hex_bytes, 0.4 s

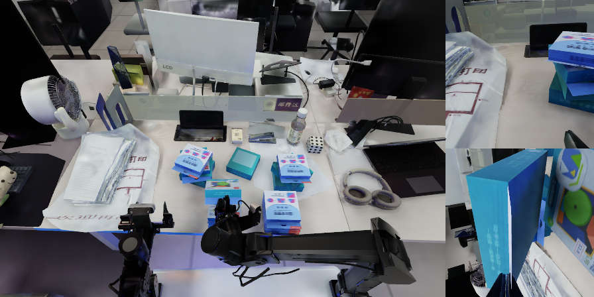R -18 645 315, -22 34 91, -2 93 -36, 2. L -255 716 340, -6 15 99, 100 7 5, 88. Camera 858, -1 77 63, 100 2 0

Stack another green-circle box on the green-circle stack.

7CEA117C17AB808808FFF800800800800800800000
